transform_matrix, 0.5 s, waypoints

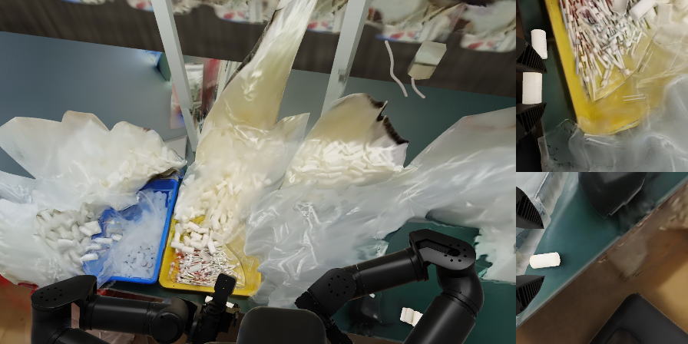R 209 -145 76, 16 -21 -96, -60 76 -26, 50. L 223 127 68, 39 -14 -91, -34 -94 0, 32. Camera 22 35 1252, 49 1 -87, 2 -100 0
right matrix: -0.784 -0.599 0.165 0.209 -0.621 0.756 -0.207 -0.145 -0.001 -0.265 -0.964 0.076; gripper: 0.050
left matrix: 0.857 -0.339 0.388 0.223 -0.309 -0.941 -0.140 0.127 0.412 0.000 -0.911 0.068; gripper: 0.032

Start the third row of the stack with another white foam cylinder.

right matrix: -0.785 -0.599 0.160 0.214 -0.620 0.757 -0.205 -0.149 0.002 -0.260 -0.966 0.018; gripper: 0.031
left matrix: 0.857 -0.339 0.388 0.223 -0.309 -0.941 -0.139 0.127 0.412 -0.001 -0.911 0.068; gripper: 0.031
